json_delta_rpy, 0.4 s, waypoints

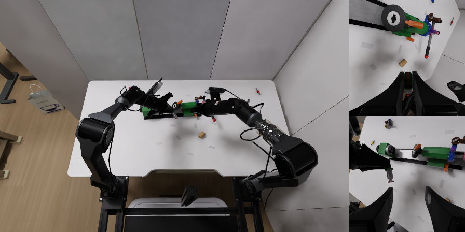R 307 -73 229, 34 56 -76, 31 -82 -47, 49. L 341 49 172, 9 -70 -71, 33 -66 68, 12. Camera -126 32 1012, 46 0 -89, 0 -100 0

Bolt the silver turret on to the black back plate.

{"right": {"position": {"x": -1.1, "y": 4.2, "z": 4.1}, "rotation": {"roll": 0.5, "pitch": -0.3, "yaw": 1.0}, "grip": 0.51}, "left": {"position": {"x": 7.0, "y": -66.7, "z": 36.7}, "rotation": {"roll": -5.7, "pitch": -18.1, "yaw": -19.2}, "grip": 0.00}}
